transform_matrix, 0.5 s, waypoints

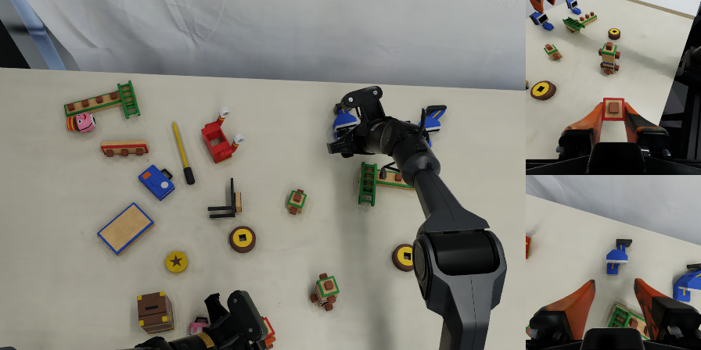R 548 -208 84, 53 19 -83, 35 -94 1, 67. L 151 -32 78, 36 -61 -71, -85 -52 1, 31. Camera -17 -42 989, 46 2 -89, 4 -100 0
right matrix: 0.774 0.350 0.528 0.548 0.293 -0.937 0.192 -0.208 0.561 0.006 -0.828 0.084; gripper: 0.067
left matrix: 0.370 -0.854 0.365 0.151 -0.600 -0.520 -0.608 -0.032 0.709 0.006 -0.705 0.078; gripper: 0.031

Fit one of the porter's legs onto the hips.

right matrix: 0.764 0.290 0.576 0.579 0.235 -0.957 0.171 -0.205 0.601 0.005 -0.799 0.071
left matrix: 0.370 -0.854 0.365 0.151 -0.601 -0.520 -0.608 -0.032 0.709 0.006 -0.705 0.079; gripper: 0.000
